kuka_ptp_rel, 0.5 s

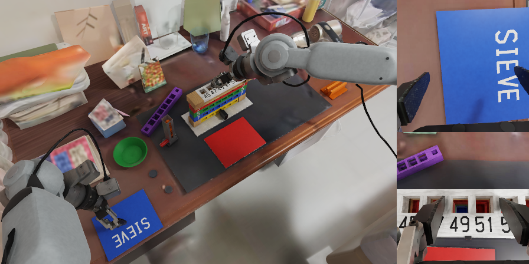R joints -129 -74 96 68 153 -34 46, 732 -14 165, 56 9 -82, 14 -99 -1, 64. L joints -63 -45 132 -59 -62 -9 76, 513 438 49, -7 -26 -96, -99 -11 10, 92. Camera 231 308 814, 47 -22 -86, -44 -90 -1

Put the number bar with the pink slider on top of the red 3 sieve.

R: PTP_REL {A1 -2.09, A2 0.55, A3 2.03, A4 0.27, A5 -1.97, A6 0.23, A7 0.92}
R: GRIP(23.1)
